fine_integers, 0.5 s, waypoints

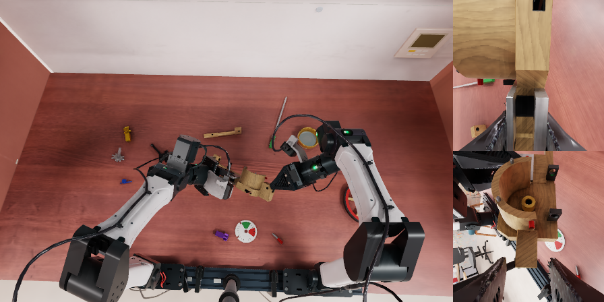R 251 -113 198, -22 73 -65, 32 -57 -76, 38. L 284 26 141, 14 -76 -64, -81 28 -52, 24. Camera 47 17 934, 38 2 -93, 4 -100 -1
25089,-11333,19776,-22213,-4872,735,3762,28433,2603,14073,12832,-22854,11690,2432

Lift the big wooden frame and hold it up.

24502,-8934,17974,-22190,-4688,907,3724,28442,2612,14065,12854,-22872,11681,0
